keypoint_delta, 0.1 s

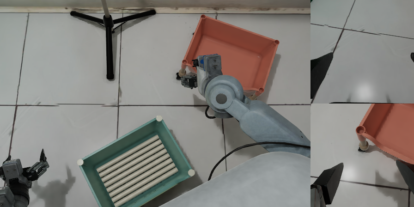R 137 987 399, -12 85 51, 99 4 16, 76. L -405 976 134, -17 60 78, 98 1 21, 101. Camera 1197, 0 96 29, 100 0 0

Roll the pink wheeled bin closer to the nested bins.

R489497548529512496509507472
